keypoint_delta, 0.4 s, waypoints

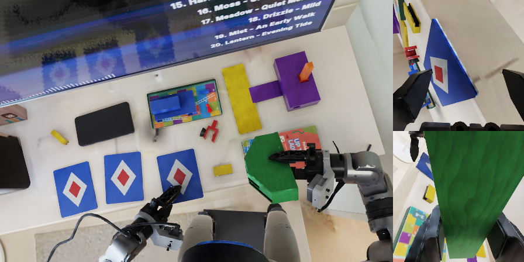R 76 739 65, -98 17 4, -10 -77 63, 35. L -155 855 -4, 49 65 58, -38 76 -53, 82. Camera 850, -11 98 18, 99 12 0

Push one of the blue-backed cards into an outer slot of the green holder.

R500500500496473522504527478 L501518500495500507497498504
